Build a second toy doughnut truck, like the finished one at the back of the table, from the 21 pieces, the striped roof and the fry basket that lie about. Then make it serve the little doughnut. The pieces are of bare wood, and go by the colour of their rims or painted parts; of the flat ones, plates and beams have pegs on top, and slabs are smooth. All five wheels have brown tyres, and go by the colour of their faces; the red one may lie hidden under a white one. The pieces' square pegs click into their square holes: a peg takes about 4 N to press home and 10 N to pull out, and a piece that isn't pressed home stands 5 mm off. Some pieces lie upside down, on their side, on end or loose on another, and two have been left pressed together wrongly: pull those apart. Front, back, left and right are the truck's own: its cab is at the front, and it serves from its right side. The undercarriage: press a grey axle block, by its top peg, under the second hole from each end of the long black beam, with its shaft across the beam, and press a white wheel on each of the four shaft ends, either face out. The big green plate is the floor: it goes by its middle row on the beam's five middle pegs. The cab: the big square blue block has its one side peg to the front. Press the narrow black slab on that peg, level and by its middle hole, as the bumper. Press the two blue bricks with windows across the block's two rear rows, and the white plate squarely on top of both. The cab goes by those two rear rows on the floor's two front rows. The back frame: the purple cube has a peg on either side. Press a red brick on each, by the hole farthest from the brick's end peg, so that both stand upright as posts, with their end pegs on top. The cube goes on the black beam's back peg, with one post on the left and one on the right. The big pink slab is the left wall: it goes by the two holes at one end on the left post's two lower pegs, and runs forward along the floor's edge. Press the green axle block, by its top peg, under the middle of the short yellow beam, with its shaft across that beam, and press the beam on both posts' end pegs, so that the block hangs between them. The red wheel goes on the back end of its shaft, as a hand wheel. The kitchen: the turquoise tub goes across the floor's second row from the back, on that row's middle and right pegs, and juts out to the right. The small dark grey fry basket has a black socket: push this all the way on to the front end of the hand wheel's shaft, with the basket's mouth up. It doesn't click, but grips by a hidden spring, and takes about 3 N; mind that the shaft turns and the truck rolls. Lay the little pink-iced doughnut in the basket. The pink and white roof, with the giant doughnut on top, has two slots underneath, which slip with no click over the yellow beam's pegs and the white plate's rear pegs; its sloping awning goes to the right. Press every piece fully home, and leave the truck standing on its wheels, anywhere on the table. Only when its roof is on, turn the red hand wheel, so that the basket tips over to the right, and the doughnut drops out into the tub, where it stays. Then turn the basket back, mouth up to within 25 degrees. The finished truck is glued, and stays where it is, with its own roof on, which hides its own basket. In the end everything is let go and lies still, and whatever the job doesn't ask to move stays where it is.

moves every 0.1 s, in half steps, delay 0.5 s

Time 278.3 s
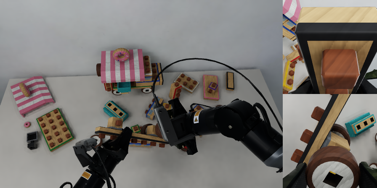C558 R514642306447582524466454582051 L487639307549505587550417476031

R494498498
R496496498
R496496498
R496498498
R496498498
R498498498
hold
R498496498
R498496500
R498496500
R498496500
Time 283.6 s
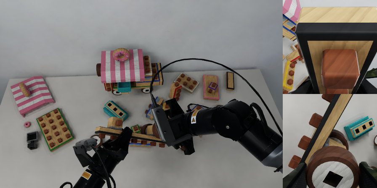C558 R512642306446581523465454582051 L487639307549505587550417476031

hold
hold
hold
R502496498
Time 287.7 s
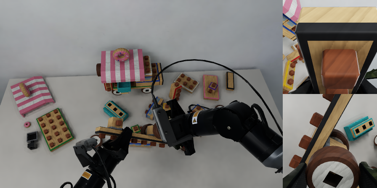C558 R512642306446581523466454582051 L487639307549505587550417476031

hold
R498504502
R496508502
R496508502
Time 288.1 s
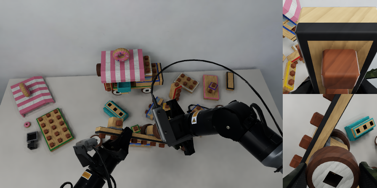C558 R512643306446581523466454582051 L487639307549505587551417476031

R496510504
R494514502 L504486500502500494490
R494520502498498498490 L506472500507502490490
R496526500 L508458500509502488490
R496530498494498496490 L510446501511502485490
R496538496492498494490 L514430499515502479490
R498544494490498491490 L516414497517504473490
R498550492488498491490 L516402495520504467490
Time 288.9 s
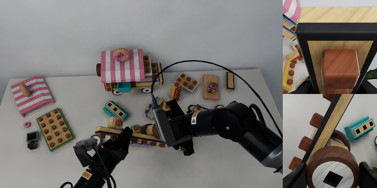C558 R512643306445580524467453582051 L487638307549504587550417476031

R501556490487498489490 L516388493520504461490
R501556490487498489490 L516390493520504461490
R501554490487498489490 L516392493520504461490
R500542492488498491490 L512420495514504471490
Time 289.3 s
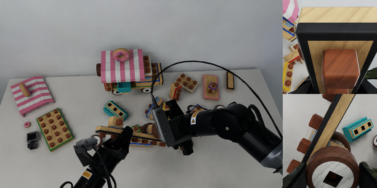C558 R511643307444580524467452581051 L488638307549504587550417475031

R498534494490498491490 L508440496509502476490
R498530494492498494490 L506454496507502480490
R498528496492498494490 L506464498505502484490
R498526496494498494490 L506466498505502486490
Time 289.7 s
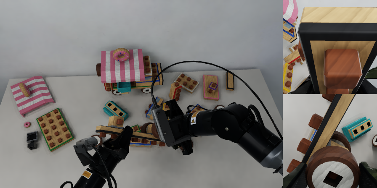C558 R511644307444579525467452581051 L488637307549503587550417475031

R498524496494498494490 L504474498503502488490
R498522498494498496490 L502482498503502490490
R498518498494498496490 L502488498500500492490
R498518498496498496490 L500492498500500494490
R496516498 L500498498500500496490
R496514498 L498502498498500498490
R496512500 L498508498498500500490
R496512498 L498508498
R496510498 L498506498
R496510498 L498504498
R498510500 L498504500
R498510500 L498504500
R496510498 L498504498
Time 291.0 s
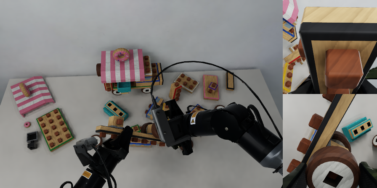C558 R511644307444579524467452581051 L488638307549503587550417475031

R496510498 L498504498
R496510498 L498504498
R498510500 L498504498
R498508500 L498504500
R498508500
R498508498
R498508498
R498508498
R500508498
R500508500
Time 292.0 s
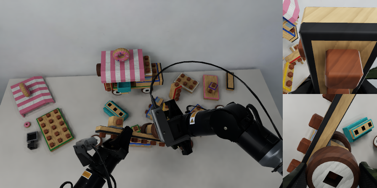C558 R511644307444580524467452581051 L487638307549504587550417475031

R500506500
R498506498
R498506498
R498506500
R500506500
R500506500
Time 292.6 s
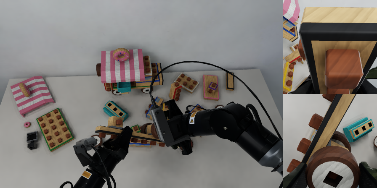C558 R511644307445580524467453581051 L487638307549504587550417476031

R498506500
R498506498
R500506498
R500506500
R500506500500500498514
R498506498500500498511
R500506500498500498509
R500506500
R500506500
R500504498
R500504498
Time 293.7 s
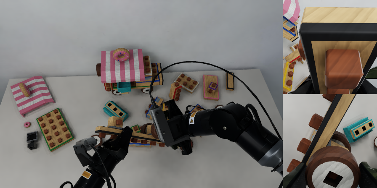C558 R511644307445580524466453581061 L488638307549504587550417475031

R498504498
R498504498
R500504498
R504496498
R508490498500500500500
R514480493
R521470489
R521464487
R519466487
R515474489
